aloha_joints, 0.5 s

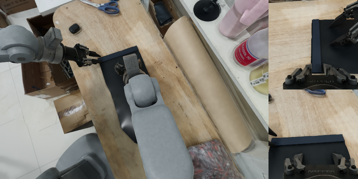R joints 27 87 -83 66 102 -28 -1, 623 216 11, 34 59 -73, 86 -51 -1, 70. L joints 113 17 -56 -107 -97 28 -1, 546 305 25, 57 -29 -77, -45 -89 0, 27. Camera 448 -1 622, 16 15 -97, 68 -73 0
[1.970, 0.302, -0.971, -1.860, -1.695, 0.488, -0.019, 0.27, 0.469, 1.512, -1.457, 1.150, 1.774, -0.495, -0.024, 0.69]

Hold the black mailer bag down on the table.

[1.967, 0.331, -0.922, -1.851, -1.705, 0.440, -0.013, 0.27, 0.461, 1.514, -1.464, 1.149, 1.773, -0.497, -0.023, 0.69]
